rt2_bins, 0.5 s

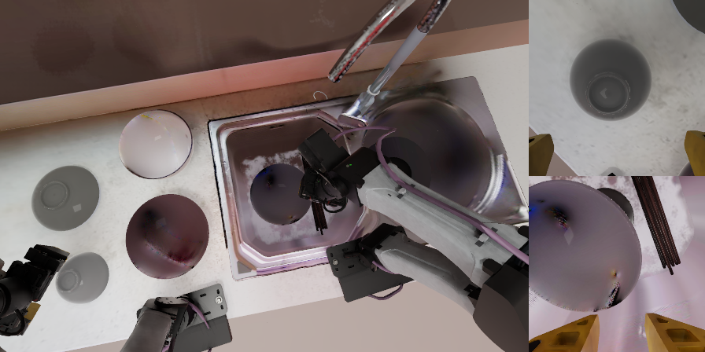R 171 -147 35, 6 12 -99, -49 -86 -13, 30. L 143 433 136, 10 12 -99, 77 -64 0, 86. Camera 98 3 699, 22 -7 -97, -29 -96 0

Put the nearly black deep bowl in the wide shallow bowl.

0 138 115 102 128 131 183 147 128 128 128 128 128 128 24
